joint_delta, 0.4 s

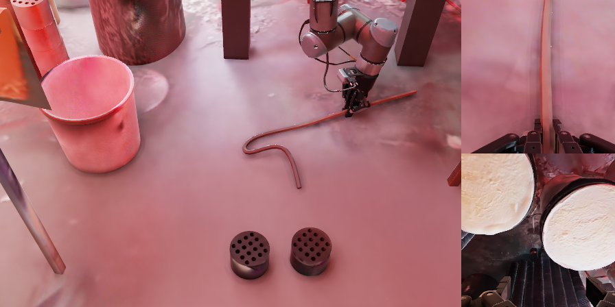R joints 44 -126 111 -95 -71 -41, 373 -379 1159, 46 -1 -89, 3 100 0, 88. L joints 312 35 49 -170 -101 -72, -295 -75 16, -8 19 -98, 91 42 0, 15. Camera -1491 173 1205, 64 7 -76, 9 -100 -2

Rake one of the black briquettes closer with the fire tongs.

L458471557461527451485
